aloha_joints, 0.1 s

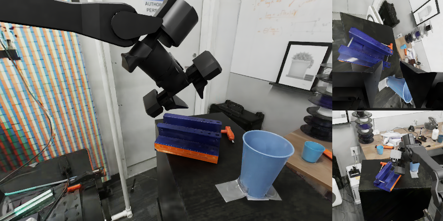R joints -3 97 88 -36 -11 -67, 471 7 180, 71 15 -69, 68 -42 61, 41. Camera 227 -304 337, 43 80 -43, 88 -48 -1
[-0.054, 1.685, 1.531, -0.621, -0.192, -1.170, 0.47]

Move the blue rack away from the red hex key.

[-0.053, 1.763, 1.622, -0.756, -0.208, -1.468, 0.46]
